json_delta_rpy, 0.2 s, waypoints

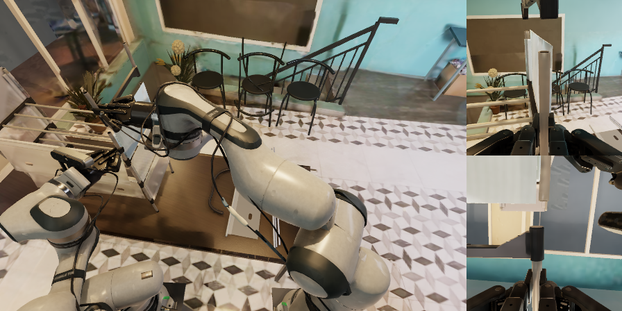R 394 368 703, 10 99 3, -99 11 -6, 12. L 392 382 525, 92 -32 -22, -32 -95 0, 14. Camera -97 -42 1116, 63 3 -78, 4 -100 0

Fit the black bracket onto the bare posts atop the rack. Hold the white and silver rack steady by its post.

{"right": {"position": {"x": -1.8, "y": 2.5, "z": -7.8}, "rotation": {"roll": -0.3, "pitch": -0.6, "yaw": 0.2}, "grip": 0.00}, "left": {"position": {"x": -0.6, "y": 0.4, "z": 0.1}, "rotation": {"roll": 0.1, "pitch": -0.1, "yaw": -0.2}, "grip": 0.00}}
